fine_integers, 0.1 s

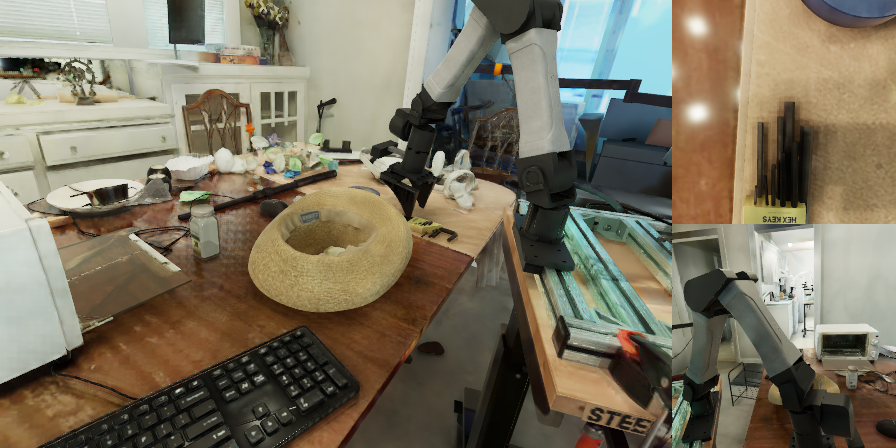R 234 -218 54, 17 -8 -98, -31 -95 2, 74. Camera 169 671 389, 27 -87 -41, -95 -32 5
23434,-21754,5438,30423,-4746,2767,7400

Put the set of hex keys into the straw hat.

22300,-20793,3239,30673,-5076,2030,7389
